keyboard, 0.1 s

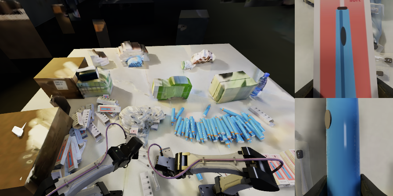R 95 790 221, -11 95 29, 96 4 26, 28. L -112 754 315, 3 82 58, 100 2 -8, 49. Camera 882, -2 71 70, 100 2 0

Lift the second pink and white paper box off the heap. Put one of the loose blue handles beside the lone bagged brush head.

R> a2 s10 x4 L> d3 f1 s3 e2 x5
